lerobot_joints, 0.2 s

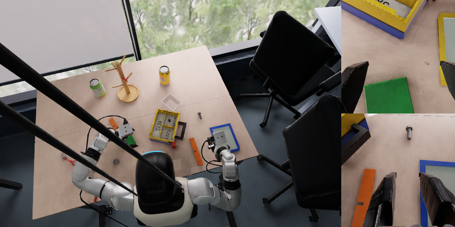R joints 7 -39 -46 -45 46 73 22, 244 -253 100, 82 18 -54, 21 -98 -1, 27. L joints -63 74 -55 -1 -46 24 -56, 292 118 89, 12 -68 -72, -98 -18 0, 81. Camera -87 -39 1041, 46 -3 -89, -11 -99 -2
{"right_j1.pos": 6.8, "right_j2.pos": -39.3, "right_j3.pos": -45.5, "right_j4.pos": -44.6, "right_j5.pos": 46.0, "right_j6.pos": 73.4, "right_j7.pos": 21.8, "right_grip.pos": 33, "left_j1.pos": -62.6, "left_j2.pos": 74.3, "left_j3.pos": -54.8, "left_j4.pos": -0.6, "left_j5.pos": -46.0, "left_j6.pos": 23.9, "left_j7.pos": -56.0, "left_grip.pos": 99}

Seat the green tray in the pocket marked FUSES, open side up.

{"right_j1.pos": 6.8, "right_j2.pos": -39.3, "right_j3.pos": -45.5, "right_j4.pos": -44.6, "right_j5.pos": 46.0, "right_j6.pos": 73.4, "right_j7.pos": 21.8, "right_grip.pos": 33, "left_j1.pos": -67.3, "left_j2.pos": 76.7, "left_j3.pos": -60.1, "left_j4.pos": 3.1, "left_j5.pos": -38.0, "left_j6.pos": 34.9, "left_j7.pos": -57.8, "left_grip.pos": 100}
